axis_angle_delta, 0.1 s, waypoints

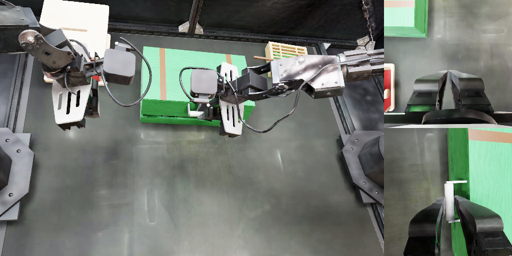R 105 14 92, 18 42 -89, 98 -4 18, 12. L 67 237 153, 0 -38 -93, -100 0 0, 0. Camera -260 191 700, 46 -21 -86, -10 -98 19

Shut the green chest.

right position: -0.4 0.1 -1.6; rotation: -0.52 0.51 0.69 1.2; gripper: 0.0
left position: 0.0 0.0 0.0; rotation: 0.24 0.30 0.92 0.2
